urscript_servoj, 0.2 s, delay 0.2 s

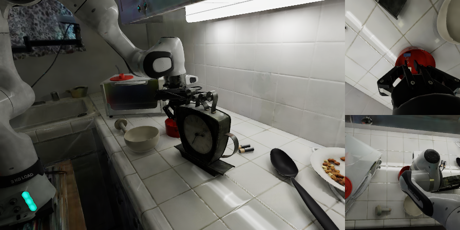R joints -31 14 26 -126 -11 142 -41, 568 -49 36, 5 -2 -100, -70 71 -5, 29. Camera 170 -694 381, 45 81 -37, 86 -51 -8
servoj([-0.5381, 0.2398, 0.4538, -2.2008, -0.2003, 2.4833, -0.7151])
rq_move(171)

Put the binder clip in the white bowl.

servoj([-0.5224, 0.2652, 0.4347, -2.1776, -0.2178, 2.4808, -0.7102])
rq_move(173)
